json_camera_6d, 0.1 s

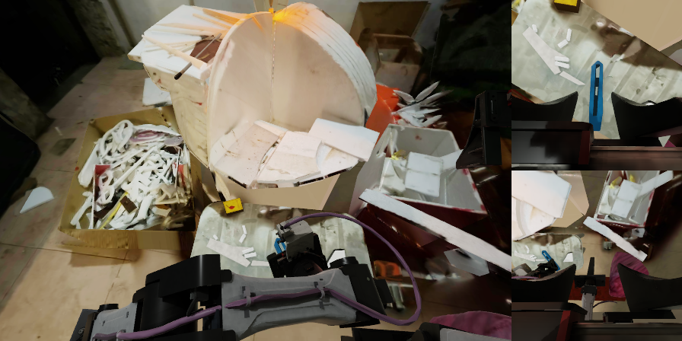R 380 -16 368, 8 9 99, 100 2 -8, 87. L 82 224 555, -30 -15 94, 91 -35 23, 69. Camera 628, -3 -56 -83
{"right": {"position": [0.380, -0.016, 0.368], "rotation": [0.031, -0.996, 0.084, 0.997, 0.025, -0.079], "gripper": 0.087}, "left": {"position": [0.082, 0.224, 0.555], "rotation": [-0.294, -0.924, -0.246, 0.908, -0.350, 0.232], "gripper": 0.069}}

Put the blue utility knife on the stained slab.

{"right": {"position": [0.380, -0.016, 0.368], "rotation": [0.031, -0.996, 0.083, 0.997, 0.025, -0.079], "gripper": 0.087}, "left": {"position": [0.082, 0.226, 0.559], "rotation": [-0.291, -0.920, -0.262, 0.907, -0.352, 0.230], "gripper": 0.069}}
